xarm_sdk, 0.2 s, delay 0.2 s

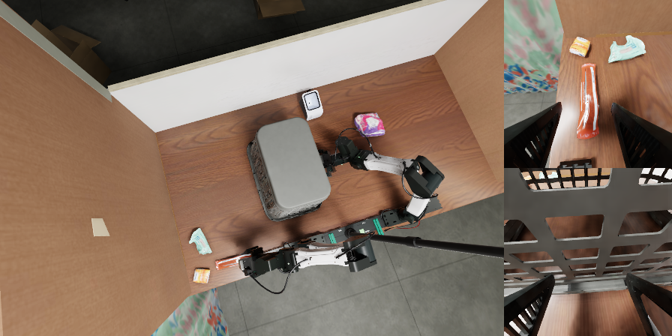R 347 85 54, 6 83 -55, 100 -8 -1, 92. L 27 540 93, 6 75 -65, 100 -8 -1, 69. Camera 183 463 1190, 21 -7 -97, -29 -96 0
right.set_servo_cartesian([347.4, 84.7, 54.3, -179.0, -56.8, 84.5])
right.set_gripper_position(830)
left.set_servo_cartesian([26.5, 539.9, 93.2, -179.5, -49.1, 84.9])
left.set_gripper_position(629)

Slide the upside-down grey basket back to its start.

right.set_servo_cartesian([349.4, 84.8, 57.6, -179.8, -57.4, 85.0])
right.set_gripper_position(839)
left.set_servo_cartesian([26.5, 539.8, 93.1, -179.5, -49.1, 84.9])
left.set_gripper_position(638)
